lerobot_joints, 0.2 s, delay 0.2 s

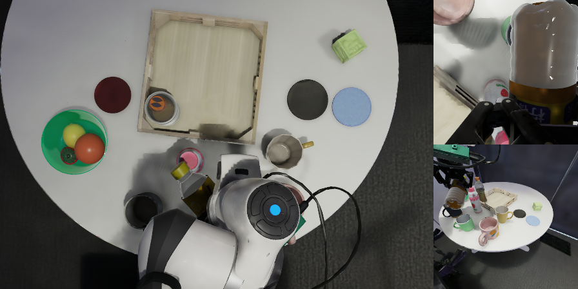R joints 2 2 -12 -138 16 132 -63, 459 -36 217, -9 21 -97, -68 70 21, 58. Camera 539 -33 1078, 5 -1 -100, 2 -100 1
{"j1.pos": 2.4, "j2.pos": 2.3, "j3.pos": -11.5, "j4.pos": -137.6, "j5.pos": 16.1, "j6.pos": 132.2, "j7.pos": -63.3, "grip.pos": 65}

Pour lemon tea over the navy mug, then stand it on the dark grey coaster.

{"j1.pos": -2.8, "j2.pos": 6.3, "j3.pos": -14.1, "j4.pos": -133.5, "j5.pos": 37.3, "j6.pos": 135.0, "j7.pos": -88.4, "grip.pos": 20}
